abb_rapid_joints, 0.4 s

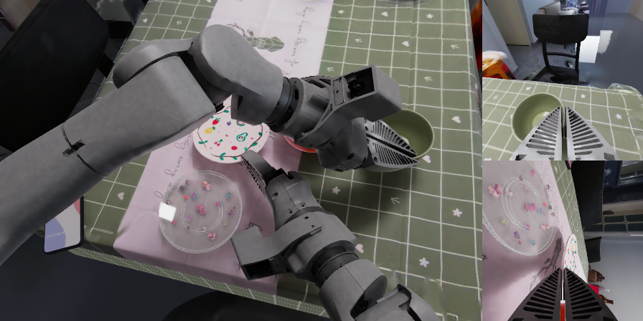R joints -59 -35 -36 -110 -69 1 13, 486 52 53, 69 62 -38, 28 25 92, 3. L joints 21 16 45 -91 -1 39 -46, 517 -191 85, 18 -75 -63, -98 -19 -5, 5. Camera 229 -60 563, 43 21 -88, 25 -96 -11
T_ROB_R: MoveAbsJ [-59.1,-34.6,-36.1,-109.6,-69.1,1.2,13.1], vmax, fine, tool0;
T_ROB_R: g_MoveTo 3.2;
T_ROB_L: MoveAbsJ [20.8,15.8,45.5,-90.6,-1.2,39.4,-46.4], vmax, fine, tool0;
T_ROB_L: g_MoveTo 5.2;

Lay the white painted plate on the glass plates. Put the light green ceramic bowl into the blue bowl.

T_ROB_R: MoveAbsJ [-62.4,-43.2,-31.7,-119.0,-63.7,7.5,15.0], vmax, fine, tool0;
T_ROB_R: g_MoveTo 0.0;
T_ROB_L: MoveAbsJ [22.0,16.7,41.8,-103.1,-1.1,53.3,-44.9], vmax, fine, tool0;
T_ROB_L: g_MoveTo 0.0;
